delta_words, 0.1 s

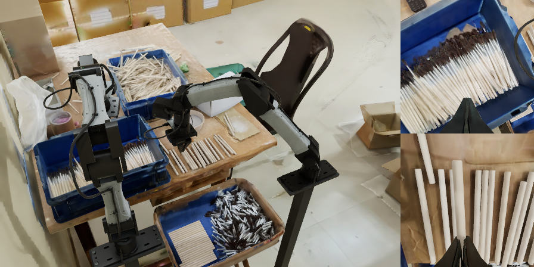R -74 927 945, -6 100 2, 89 4 46, 5. L -293 710 857, 0 91 40, 100 0 -1, 0. Camera 981, 0 67 74, 100 0 0

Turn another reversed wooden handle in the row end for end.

R left 1 down 12 near 5 tipnear 1 cw 1 tipright 1 close 5 L right 0 tipaway 0
